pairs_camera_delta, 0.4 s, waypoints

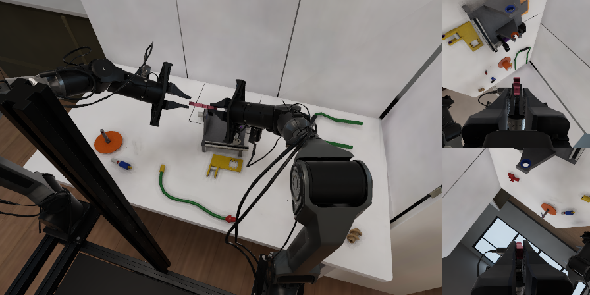R -18 -108 745, -75 -21 63, -21 98 6, 9. L -98 -125 732, 80 15 58, 23 -97 -6, 18. Camera 799, 0 -57 -82

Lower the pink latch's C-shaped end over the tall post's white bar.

R: position x=+31 y=+11 z=-23 rotation rx=+0.5 ry=+0.6 rz=-0.6 grip=-9 | L: position x=+0 y=+0 z=+0 grip=-1
